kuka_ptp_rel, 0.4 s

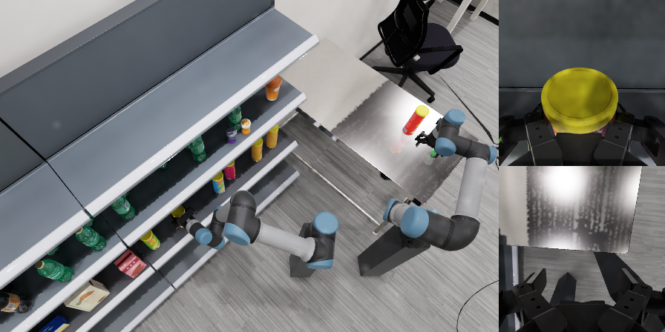R joints -204 -117 115 -88 -91 18, 326 -254 573, 1 -1 -100, -67 -74 0, 85. L joints -103 -26 93 -212 -119 19, 153 1000 206, 63 59 -50, 69 -73 0, 64. Camera -520 608 2080, 46 0 -89, -1 -100 0

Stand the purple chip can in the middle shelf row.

L: PTP_REL {A1 -9.62, A2 -1.77, A3 8.18, A4 -8.73, A5 8.01, A6 -5.79}
L: GRIP(23.7)
